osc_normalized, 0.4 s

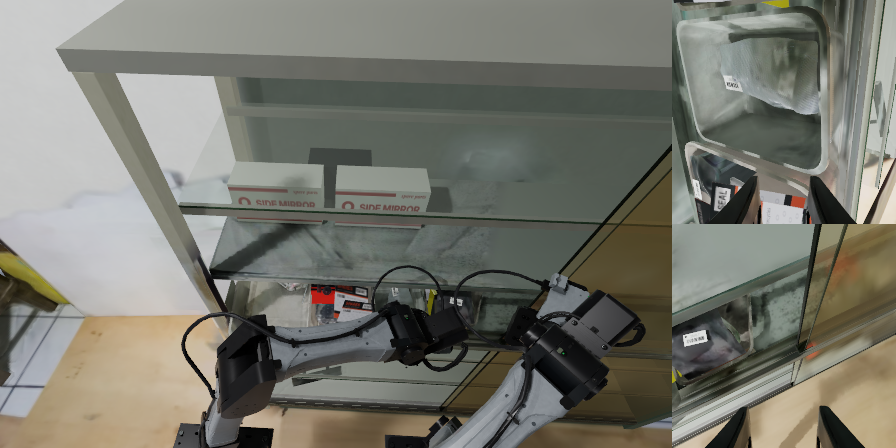R 173 -365 290, 63 -29 -73, -43 -90 -1, 32. L 226 -150 149, 59 -8 -80, -80 1 -60, 23. Camera -123 -14 877, 66 2 -75, 5 -100 1

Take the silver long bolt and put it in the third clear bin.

[0.000, 0.000, 0.000, 0.000, 0.000, 0.000, 0.35, 0.001, 0.004, -0.004, 0.000, 0.000, 0.000, 0.52]
